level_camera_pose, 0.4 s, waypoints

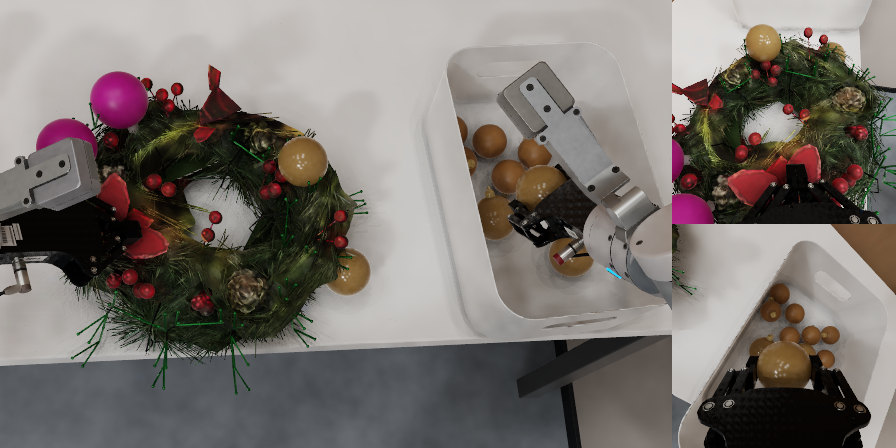R 317 700 327, -3 82 57, 73 -38 57, 48. L -59 764 286, 77 57 28, 32 3 -95, 1. Camera 855, 16 92 37, 99 -17 0
R579675332497582557573462557048 L485691321577557528532503405001

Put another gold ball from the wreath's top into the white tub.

R586692334497582557573463557005 L482697319575561527533500406003
